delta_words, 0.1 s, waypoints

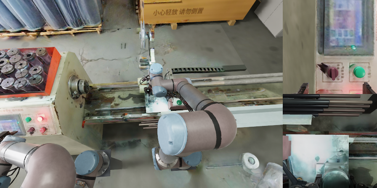R 87 902 505, 0 100 0, -100 0 -7, 46. L -688 764 144, -5 71 70, -5 -70 71, 88. Camera 1149, 0 87 49, 100 0 0

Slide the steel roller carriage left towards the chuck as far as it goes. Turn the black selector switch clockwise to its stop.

R left 21 near 2 tipaway 0 close 40 L right 0 cw 1
